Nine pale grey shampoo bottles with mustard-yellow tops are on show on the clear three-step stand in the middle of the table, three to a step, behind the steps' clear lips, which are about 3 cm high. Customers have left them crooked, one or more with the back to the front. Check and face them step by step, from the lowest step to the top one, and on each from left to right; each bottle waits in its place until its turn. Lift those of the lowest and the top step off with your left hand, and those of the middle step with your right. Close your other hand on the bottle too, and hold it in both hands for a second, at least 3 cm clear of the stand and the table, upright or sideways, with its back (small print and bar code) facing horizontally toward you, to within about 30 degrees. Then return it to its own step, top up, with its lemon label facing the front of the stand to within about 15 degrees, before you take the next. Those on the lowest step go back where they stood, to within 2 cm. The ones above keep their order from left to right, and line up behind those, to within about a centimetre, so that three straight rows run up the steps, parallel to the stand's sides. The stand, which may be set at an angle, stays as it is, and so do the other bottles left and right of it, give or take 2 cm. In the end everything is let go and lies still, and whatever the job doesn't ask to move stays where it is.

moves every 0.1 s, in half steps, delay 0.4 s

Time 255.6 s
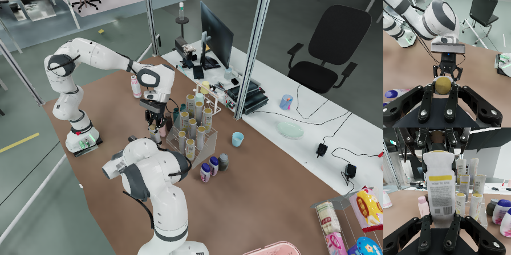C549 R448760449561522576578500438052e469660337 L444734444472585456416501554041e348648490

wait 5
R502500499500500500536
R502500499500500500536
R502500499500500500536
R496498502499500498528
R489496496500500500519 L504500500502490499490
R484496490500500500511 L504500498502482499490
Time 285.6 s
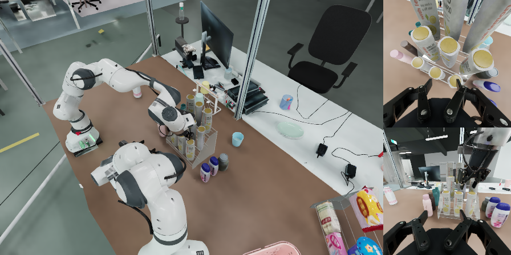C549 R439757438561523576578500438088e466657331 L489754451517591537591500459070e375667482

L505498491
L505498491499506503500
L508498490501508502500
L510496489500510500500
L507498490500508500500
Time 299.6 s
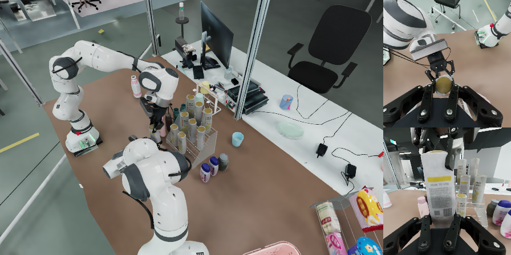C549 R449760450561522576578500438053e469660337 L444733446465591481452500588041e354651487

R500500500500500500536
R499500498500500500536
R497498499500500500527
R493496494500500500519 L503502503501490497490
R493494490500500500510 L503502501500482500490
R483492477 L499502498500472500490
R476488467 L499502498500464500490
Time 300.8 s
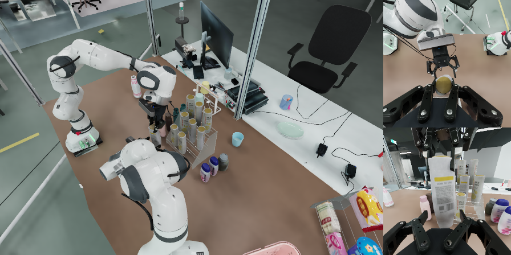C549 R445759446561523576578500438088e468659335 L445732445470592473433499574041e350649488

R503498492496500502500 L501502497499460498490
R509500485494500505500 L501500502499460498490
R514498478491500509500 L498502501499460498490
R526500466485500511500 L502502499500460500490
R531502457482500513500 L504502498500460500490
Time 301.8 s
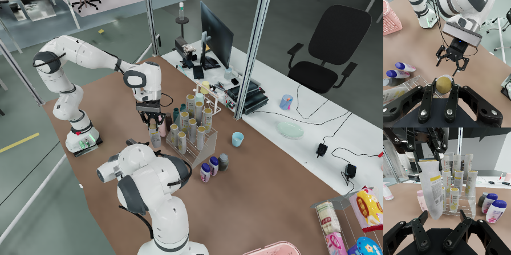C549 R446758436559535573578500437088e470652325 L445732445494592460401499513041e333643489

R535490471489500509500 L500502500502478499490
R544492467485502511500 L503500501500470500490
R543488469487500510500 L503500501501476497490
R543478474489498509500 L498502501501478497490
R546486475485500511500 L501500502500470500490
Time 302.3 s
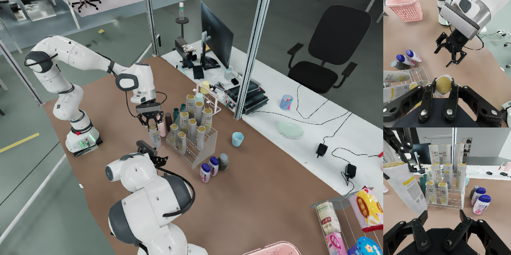C549 R458757423553553566578500437088e472644301 L446733444508591460402500479041e324642489

R552482478486500513500 L503500503500474500490
R551478481488500512500 L498500501502478499490
R553484480487500510500 L503500503502474499490
R558476487487500510500 L503502505502474499490
R560476486488500512500 L506502499502474499490
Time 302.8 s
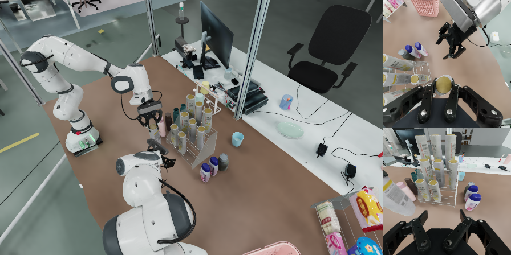C549 R468754417549564559578499437088e472642290 L447732445517591463410499457041e321641488

R556482483486500513500 L517500499502472499490
R562476487486500513500 L522500496501472497490
R563476489488498512500 L535502490500474500490
R560478488488498512500 L550504490502474499490
R560476488488500512500 L557502485502474499490
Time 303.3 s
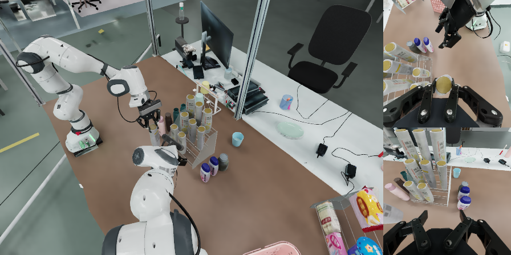C549 R485748413542575551577500436088e474643279 L447732445525591468423499436041e318641487

R557476489487500510500 L564502482501474497490
R550478490487500510500 L567502483502476499490
R551480492487500510500 L577502480502478499490
R535486495493500508500 L555502486500486500490
R532486498493500508500 L553508491500484500490
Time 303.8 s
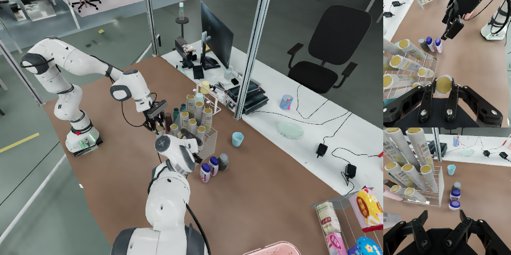C549 R502743410534584542577500436088e480643275 L457733441532591475441500420041e325642486

R537486499489498509500 L558514497500478500490
R556478498488500512500 L578518493502476499490
R536482501493500508500 L556514492502484499490
R529488502493500508500 L547518502502482499490
R537484505489500509500 L548524513502476499490
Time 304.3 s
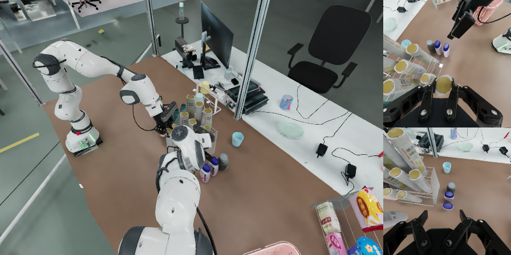C549 R514739409529590534577499436088e484643275 L471734438536592482456499410041e338645486

R556474507488500512500 L565538516501474497490
R555474514490500511500 L561546523499472498490
R550480517491498509500 L550542528501468497490
R542484514494498505500 L534528526502476499490
R538484516496500506500 L531530519502474499490
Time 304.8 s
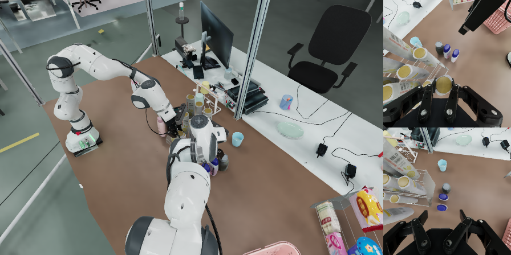C549 R524735408523594527577499436088e487642278 L484738439539592489473500404041e351649487

R537484518496500506500 L529536520500466500490
R543484522 L524548520504462498490
R533488524 L517552508502464499490
R510494513 L507530501502480499490
R507498506 L505522502502494499490
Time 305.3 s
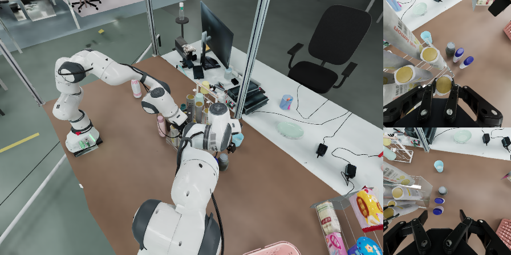C549 R538729412517597520577500436088e489642288 L496750446540592500502499400041e362656485

R506498504 L503524503
R508498507 L501536502
R505498506 L503532497499498498490
R502498504 L504512498
L503508501
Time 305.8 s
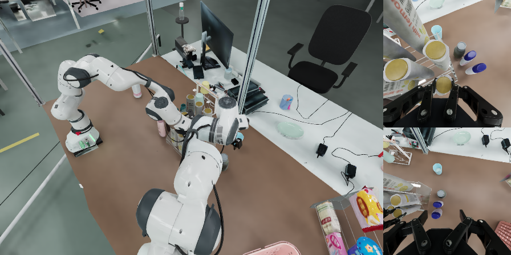C549 R544727416516597519577500436088e490642294 L498759448539592509522500402041e367660481

L502512499
R500500500 L502518499
L504518498
L502512499
L502508499
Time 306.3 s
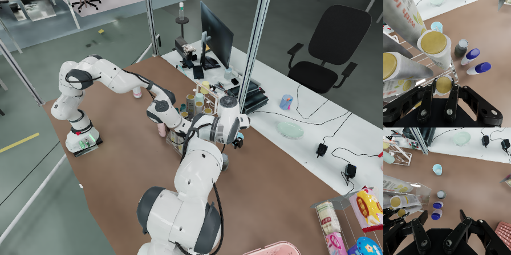C549 R545727417516597519577500436088e490643295 L498764448539592509523500403041e369662481

L502508499
L502508499
L502504499
hold
hold
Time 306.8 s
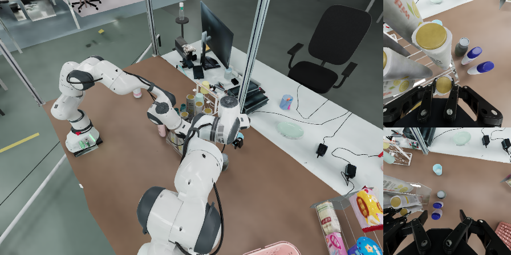C549 R545727417515597519577500436088e490643295 L498767448539592509523500403041e370663481

L502502499502500499523
L502502499502500499523
L502502499500500500523
L500502500500500500517
L493488499500502500508
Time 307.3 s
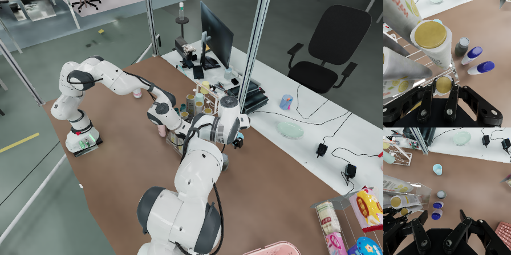C549 R545727417515597519577500436088e490643295 L498768448539592509523500403041e370663481

L488472497
R498500505502498499477 L475448494
R494500507502498499477 L465436492
R494500507502498499481 L471452494
R482504519505492496490 L466468489499500503524
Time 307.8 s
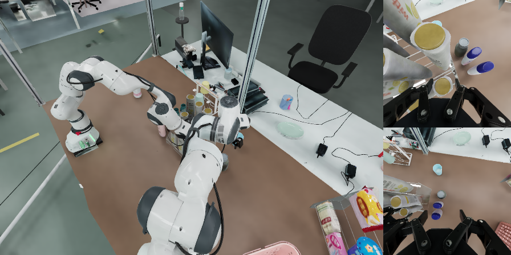C549 R545727417515597519577500436088e490643295 L498767448540591509523500403064e370663480

R468504537509484491500 L462478480499500503524
R454508549510482493500 L450476468500500500521
R453508550508484494500 L446476470500498500512
R463504544506488495500 L454488477
R457504546508488494500 L460488479502498495500
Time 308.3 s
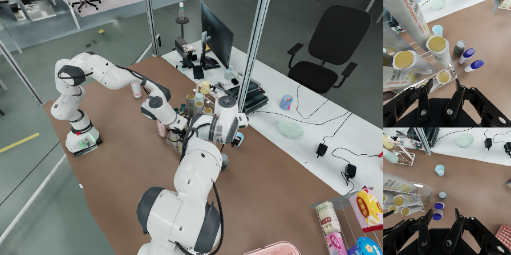C549 R543727420516596522580500440065e490643296 L492755445540591509522500402071e361656481

R456504549509488496500 L458484475503496488500
R456504549509488496500 L454484471505496487500
R456506549507488497500 L456486476507494481500
R454502549509488496500 L460484479507492477500
R455504547507488497500 L456488476506494475500
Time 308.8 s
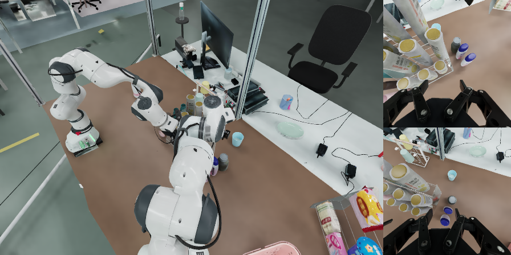C549 R531728432517594531588500452065e488643299 L481750438542590510523500403088e353651481

R454506549507488497500 L456488476507494477500
R455504551509486496500 L462490480508492474500
R454502549510486498500 L461494478509492476500
R454506548508488498500 L458492475509494476500
R455504551508488498500 L459492477509494476500
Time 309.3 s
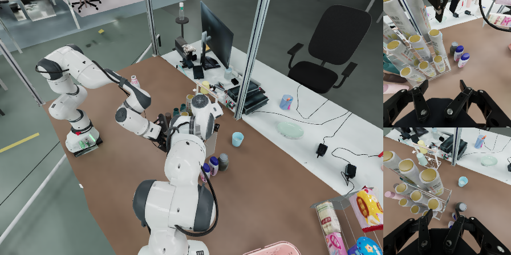C549 R519729444516591539593500462065e486644305 L470746430557581516528500404088e343647480

R454504552508488498500 L460496479509494476500
R454506549508486498500 L463498482509492476500
R456502549510486498500 L471496485509492476500
R454502548510488498500 L476496487510492478500
R456504544508488498500 L484498490510494478500
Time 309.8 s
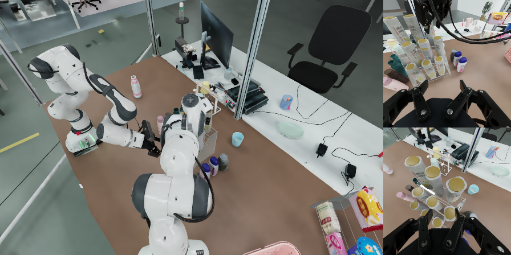C549 R507730457513587547596500474065e484646312 L460744424571566525533500406087e337645478

R467502537506490499500 L494498496509494481500
R471500533507490501500 L497498499506496484500
R477502526506492499500 L496498500505496487500
R484502518504494500500 L497496497504498489500
R489500514504496500500 L497498499506496489500
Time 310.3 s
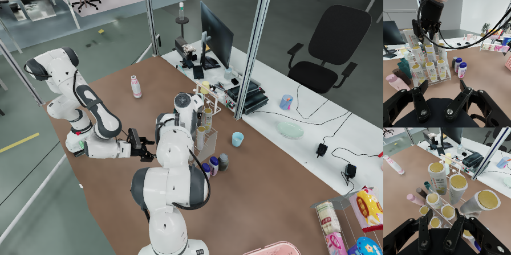C549 R495731469509583554599499485065e482649320 L454743420580548534539501408087e337646474

R489498514504494500500 L501498502506496489500
R489502514504494500500 L502498499508496488500
R489502514504494500500 L502498499506496489500
R491500513504494500500 L500496500505496487500
R489500509504496500500 L500496500504498489500
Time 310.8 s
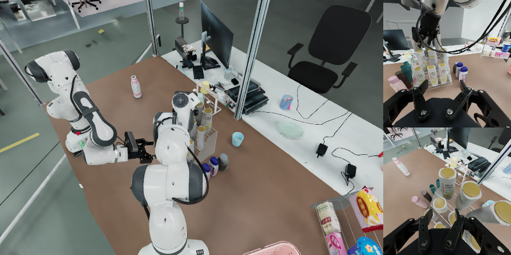C549 R490732474506581558600500491065e481650323 L453743420584538539542501409087e338647471

R493500508 L500498500506498489500
R494500507503498501500 L501496502507496486500
R497500503 L499498498504496489500
L498500496
L502496499
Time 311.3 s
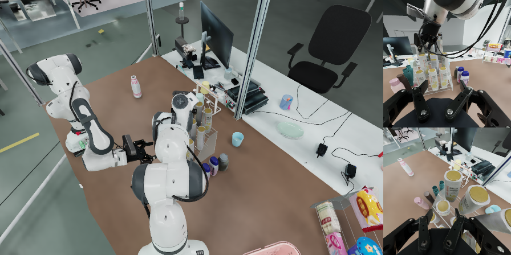C549 R488732477503579561600500495065e481651325 L454742420586528543544501410087e341649468

L501496502
hold
hold
hold
hold
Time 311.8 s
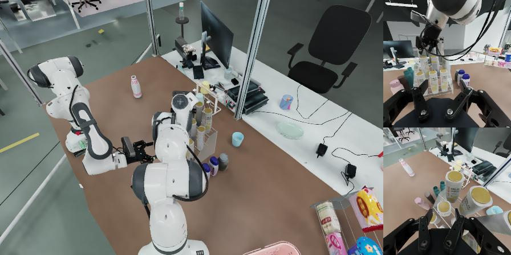C549 R487732477502579561600500496065e481651325 L454742420587522545546500411087e343651465

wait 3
R500510504
R500522509
R500534520
R500534524
R500528524
R499520516500498500500
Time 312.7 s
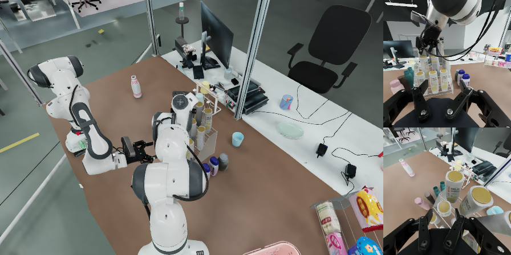C549 R487733477502579561600500496065e481652326 L454742420586522545546500411087e343651466

R500516513
R499512512
R500512513
R499510512
R500510509
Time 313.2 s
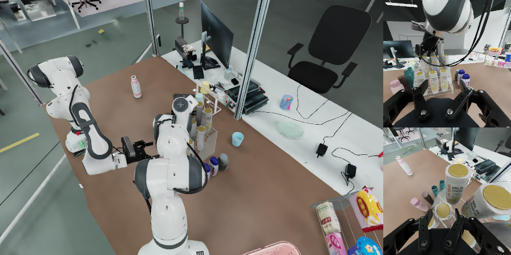C549 R487741482502579561600500497065e481655332 L454742420586522545546500411087e343651466

R500508509
R500508509
R499504507501500502460
R500502504500500500460
R501500502500500500460
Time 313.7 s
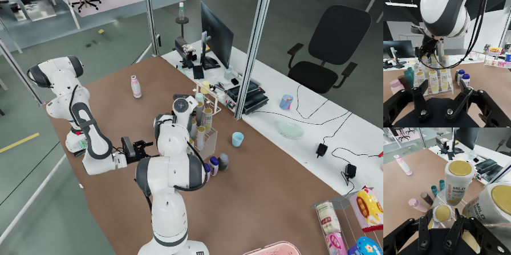C549 R487744484502579561600500497065e481657335 L454742420586522545546500411087e343651466

R500500500500500500460
R500500500500500500460
R500500500500500500460
R500500500500500500460
R500486500500500500460
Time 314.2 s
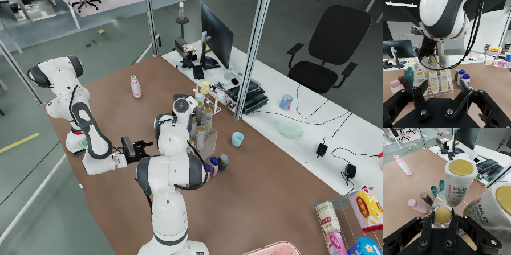C549 R487745485502579562600500497042e481658336 L454742420586522545546500411087e343651466

R500474500
R500444500500498500490
R499424498500496500490
R499432498500494500490
R497438499500486500490
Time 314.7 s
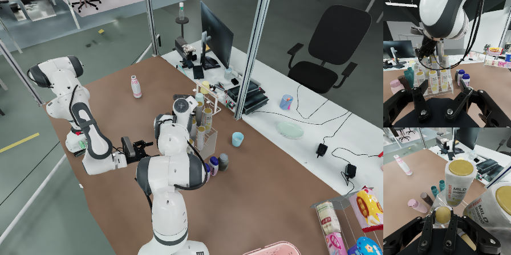C549 R487744485502579562600500497040e481658336 L454742420586522545546500411087e343651466

R496436502500476500490
R496432502501476502490
R496434495499470503490 L500500500
R489446496500464500490 L499500503
R481460491499458503490
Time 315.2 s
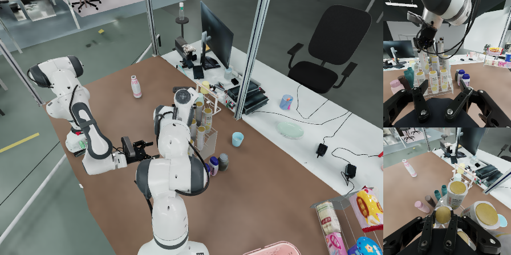C549 R487730485498579562600499505040e482655331 L454742420586522545546500411087e343651466

R477472484501460502490
R462492471501460502490
R456494467501460502490
R450492459499460503490
R452490458501460502490 L500500500
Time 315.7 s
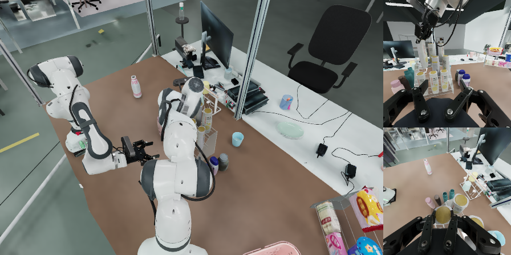C549 R485717484479579558594500535040e486653329 L454742420586522545546500411087e342650466

R455492455503460501490
R454494448501460502490
R466492441500462500490
R471490436500462500490
R476492429501462502490
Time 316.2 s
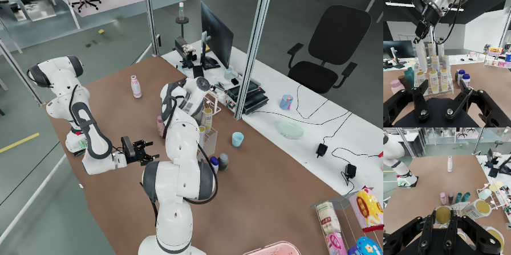C549 R474717475459579546575500566040e488652326 L453742420586522545546500411087e342650466

R479494426499462503490
R491496451500476500490
R490494450500478500490
R486496440501470502490
R490496441499476503490
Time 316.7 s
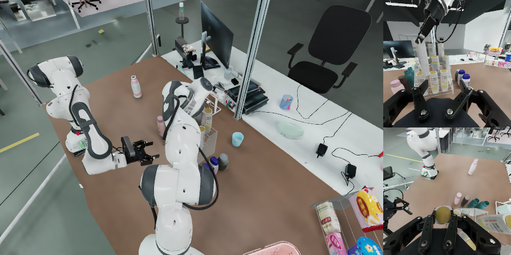C549 R466716459445579529547500588040e488650321 L453742420586522545546500411087e342650466

R495494447500476500490
R490498439502470499490
R489500441498476501490
R497496455500480500490
R492496459500478500490
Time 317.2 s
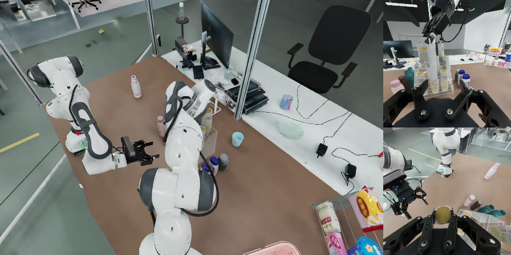C549 R464717446440578516525500597040e488648317 L453742420586522545546500411087e342650466

R492498458500478500490
R498494472502484499490
R499496474500484500490
R498498477499482498490
R498496481498484501490
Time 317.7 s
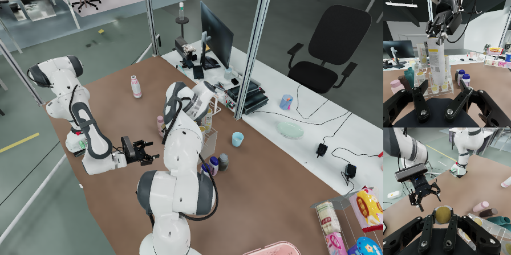C549 R461718434438578502505501600040e487647314 L453742420586522545546500411087e342650466

R498496486500486500490
R498496486500486500490
R500498485499484498490
R497496484498480501490
R501496493498488501490
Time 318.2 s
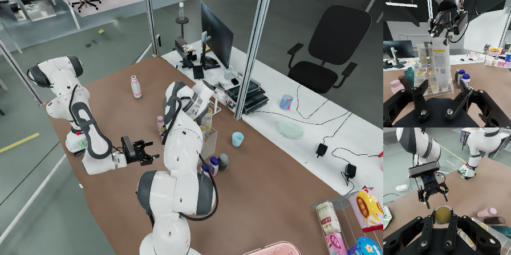C549 R461718427438578493488500599040e487647315 L453742420586522545546500411087e342650466

R501496497
R502494499
R499494498
R499496498
R499496498
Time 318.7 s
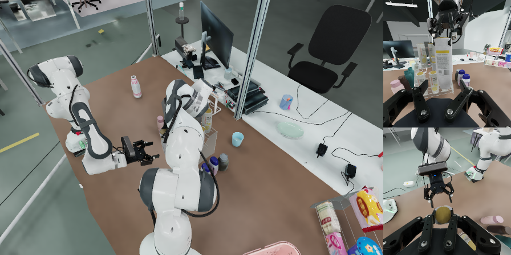C549 R460718425439578485476500597040e488648317 L453742420586522545546500411087e342650466

R499496498
hold
hold
hold
hold
L511502506
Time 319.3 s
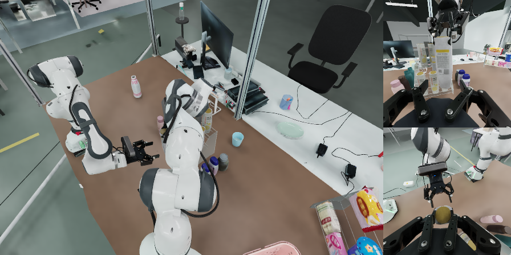C549 R460717425439578485477500597040e488648317 L453742420586522545546500411087e342650466

L523506512
L537512518
L541514517
L534512513
L523506507
L518504505500502500487
L518506505500502500487
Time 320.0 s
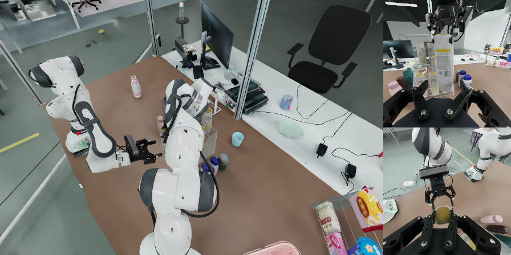C549 R460717424439578485477500597040e488648317 L458743423586523545546500411087e344651466

L520506506500500500489
L518506505
L516504501
L514506502
L515506504
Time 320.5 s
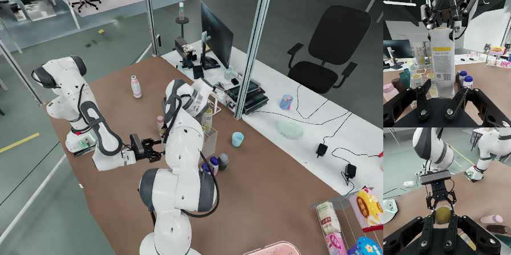C549 R460717424439578485477500597040e488648317 L463744426587523545546501411076e346652466

L512504501500500500460
L506502499500502500460
L503500497500502500460
L502500499500500500460
L503500501499500498460
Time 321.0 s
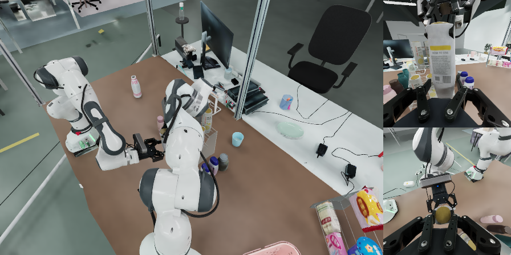C549 R460717424439578485477500597040e488648317 L466745427586523545546501411074e348653466

L502500499499500498460
L502500499499500498460
hold
hold
hold
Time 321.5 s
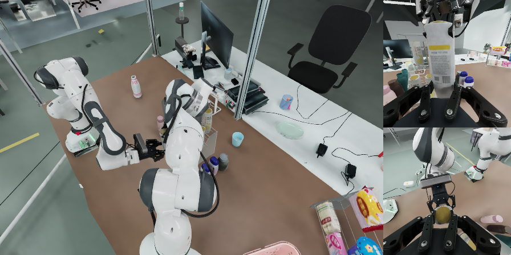C549 R460717424440578485477500597040e488648317 L467746427587523544545501411053e348653466

L501500502
L500500500
hold
hold
L500500500
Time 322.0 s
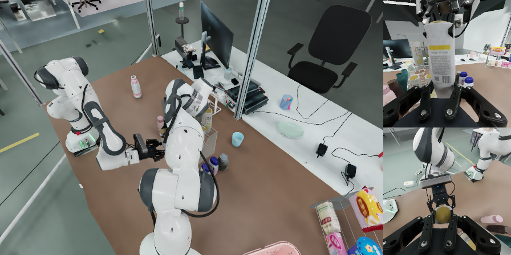C549 R460717424440578485476500597040e488648317 L467746427587522544545500411053e348653466

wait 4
L500500500500500500535
L500500500501500502535
L500500500501500502535
L499502498501500502529
R502502499501508497490 L491500495500500500520
R502502499501516497490 L486498493500500500511
R500500500502530499490 L467490485
R498496501501538502490 L451486479
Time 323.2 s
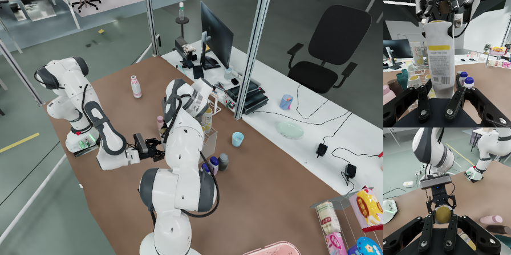C549 R460717425439578485477500597040e488648317 L467745427587522545546500411068e349653466

R500498509501540502490 L443482476
R500498513500540500490 L446484479
R500498529500540500490 L466490487
R501498535502540499490 L477492493
R500498544500540500490 L491496500
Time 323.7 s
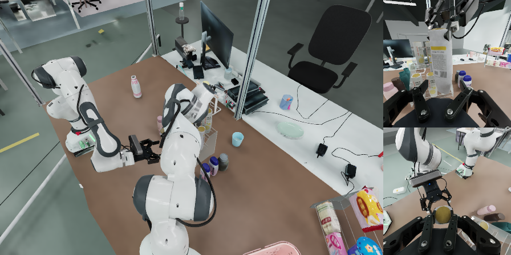C549 R461717426438578500499500600040e485645309 L460744423587523544545500411088e346652466

R504498551502540499490 L496498502
R504496556502540499490
R504496557500540500490
R504498556499540498490
R506498557499540498490
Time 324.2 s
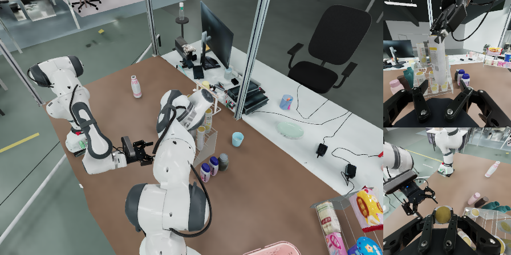C549 R461717433441578520532500595040e482643303 L454742420587523544546500411088e343650466

R507498558501540497490
R504496557502538499490
R507498558500540500490
R507498558499540498490
R508498560501540497490
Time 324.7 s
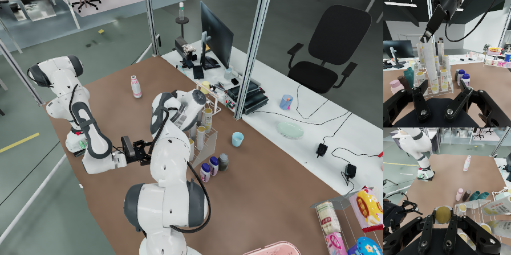C549 R463716449454578541567500574040e481644305 L453742420587522544546500411088e342650466

R505498559501540497490
R509500558499540498490
R511500557499540498490
R513496553501540497490
R517498547501540497490
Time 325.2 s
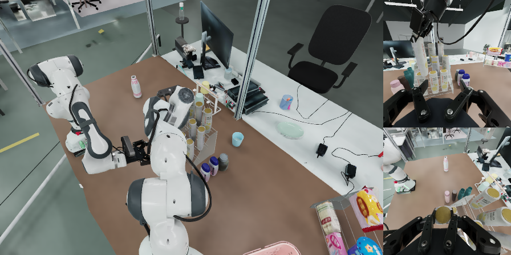C549 R465715464472578555589500545040e482645311 L453742420587522544546500411088e342650466

R521498541501540497490
R527496540501540497490
R531498534501540497490
R531496530499540498490
R532496527499540498490
